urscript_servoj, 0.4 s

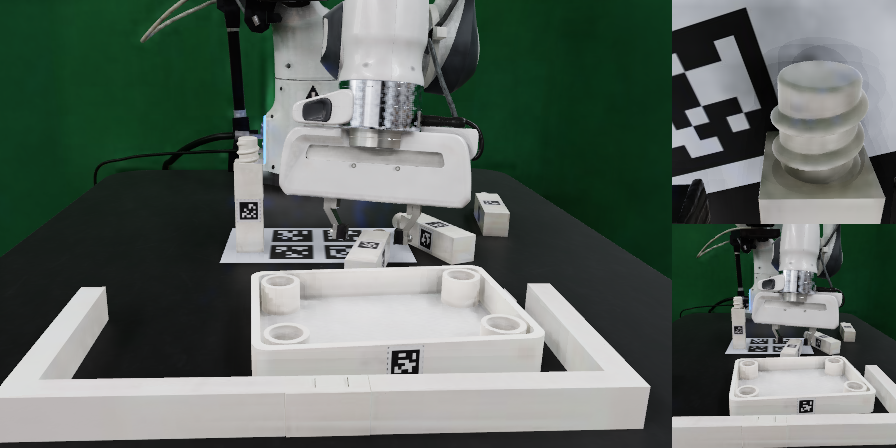R joints 18 25 -7 -161 12 194 65, 360 33 31, 14 -6 -99, 34 94 -1, 51. Camera 1004 -89 232, -95 13 -28, 13 99 1
servoj([0.3189, 0.4314, -0.1204, -2.8170, 0.2059, 3.3821, 1.1273])
rq_move(91)

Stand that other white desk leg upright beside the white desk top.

servoj([0.2860, 0.4815, -0.0919, -2.7878, 0.1819, 3.4185, 1.1404])
rq_move(88)
